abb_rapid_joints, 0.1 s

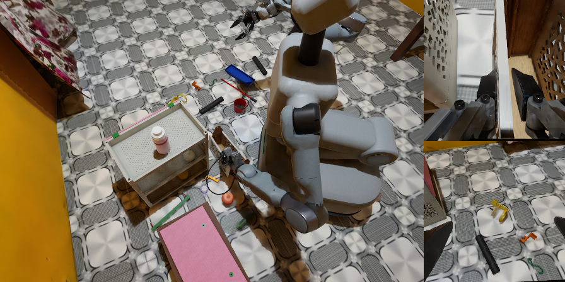R joints -134 51 111 123 52 -32 -51, 302 -449 534, 77 31 -57, 39 -92 2, 101. L joints 88 -46 4 -103 -14 4 8, 269 69 125, 51 -62 -60, -77 -64 1, 16. Camera 208 707 1366, 9 -49 -87, -98 -18 0
T_ROB_R: MoveAbsJ [-133.9,51.3,110.7,123.1,52.4,-32.2,-50.7], vmax, fine, tool0;
T_ROB_R: g_MoveTo 101.4;
T_ROB_L: MoveAbsJ [87.5,-46.3,4.1,-102.5,-13.7,3.5,7.6], vmax, fine, tool0;
T_ROB_L: g_MoveTo 15.6;

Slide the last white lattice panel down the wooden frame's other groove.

T_ROB_L: MoveAbsJ [85.8,-46.0,4.2,-108.3,-14.1,16.6,6.8], vmax, fine, tool0;
T_ROB_L: g_MoveTo 15.1;
